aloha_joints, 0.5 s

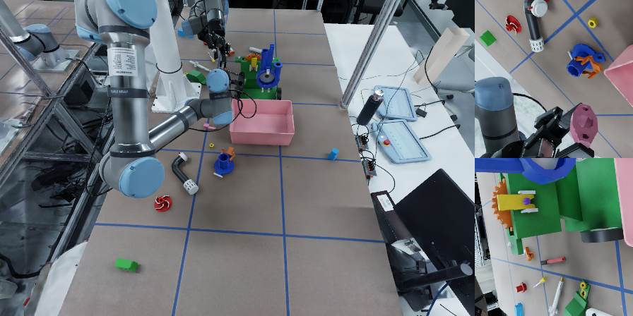R joints 39 -89 117 -16 131 106, 296 -191 304, -6 82 -57, -16 -57 -81, 54. L joints -16 -129 -111 -139 -94 128, 287 -135 366, 17 -88 -43, 67 43 -61, 44. Camera 420 -1132 1012, -3 57 -82, 100 5 0
[-0.287, -2.258, -1.934, -2.431, -1.641, 2.237, 0.51, 0.686, -1.545, 2.051, -0.284, 2.281, 1.854, 0.61]

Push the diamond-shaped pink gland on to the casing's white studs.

[-0.346, -2.379, -1.824, -2.231, -1.851, 2.455, 0.51, 0.687, -1.544, 2.049, -0.283, 2.281, 1.851, 0.15]
